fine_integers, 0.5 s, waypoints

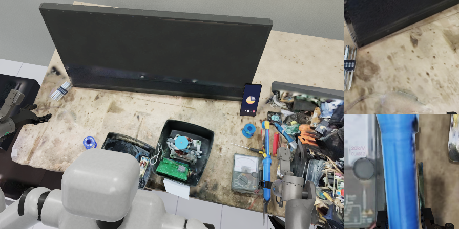R 281 -479 79, 32 5 -95, 5 -100 -4, 33. L 363 436 189, 76 -31 -56, -37 -93 2, 72. Camera -110 -185 1237, 47 10 -88, 20 -98 0
28146,-47947,7858,-30536,-634,-4987,3269,36288,43608,18876,25797,-4792,13562,7240

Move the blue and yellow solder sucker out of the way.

32232,-34633,9107,-30689,-237,-4904,0,36288,43608,18876,25797,-4792,13562,7240
